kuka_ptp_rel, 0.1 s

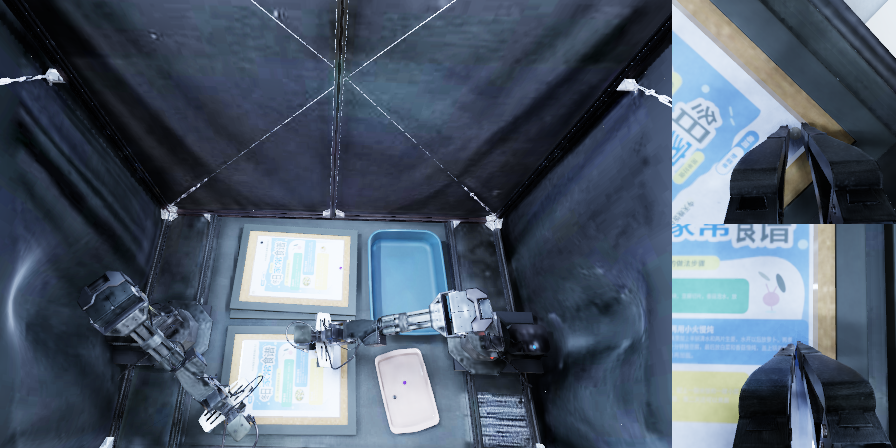R joints 3 25 14 1 14 -1, -27 72 25, -3 59 -81, 100 4 0, 0. L joints -44 -4 53 4 21 -5, -214 250 27, -24 -25 -94, -72 69 0, 9. Camera -211 11 1238, 44 -2 -90, 2 -100 3

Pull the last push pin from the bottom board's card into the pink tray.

R: PTP_REL {A1 0.03, A2 -0.01, A3 -0.03, A4 -0.56, A5 0.12, A6 0.74}
L: PTP_REL {A1 0.01, A2 -0.90, A3 -0.38, A4 -0.16, A5 1.30, A6 0.20}
L: GRIP(0.0)
